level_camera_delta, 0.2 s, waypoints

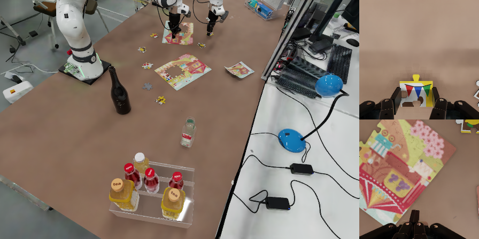R 7 803 1270, 0 100 -1, 59 -1 -81, 0. L 285 835 1397, 0 100 1, -42 1 -91, 51. Camera 873, 5 82 56, 100 -6 0

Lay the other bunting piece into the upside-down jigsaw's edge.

R491496498502499501500 L462482535500549500490
